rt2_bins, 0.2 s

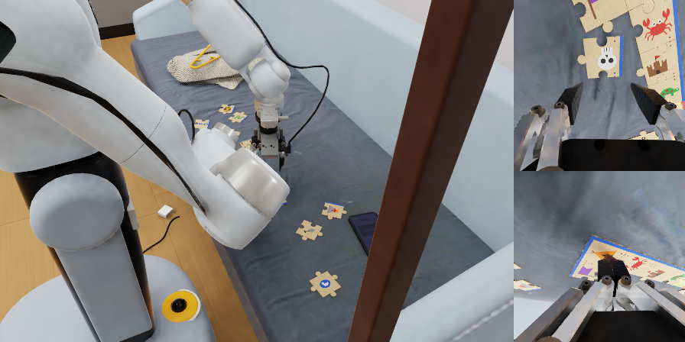R 397 84 11, 42 22 -88, -47 88 0, 0. L 480 176 32, 1 0 -100, -93 38 -1, 63. Camera 81 -682 823, 30 70 -64, 92 -40 -1

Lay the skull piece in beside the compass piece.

0 128 128 128 128 128 128 255 127 124 126 127 130 135 88
